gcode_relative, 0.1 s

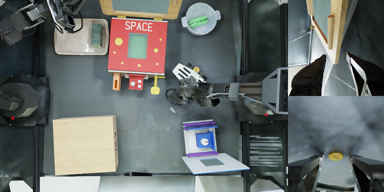R 115 -224 13, 41 -34 -85, 65 76 1, 40. L 319 164 280, 36 -92 16, 91 31 -28, 35. Camera -10 6 886, 3 -2 -100, -1 -100 2

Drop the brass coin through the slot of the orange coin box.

T1 G91 G1 X0.0 Y0.0 Z0.0 A0.0 B0.0 C0.0 S37.1
T2 G91 G1 X0.0 Y0.0 Z0.0 A0.0 B0.0 C0.0 S35.2
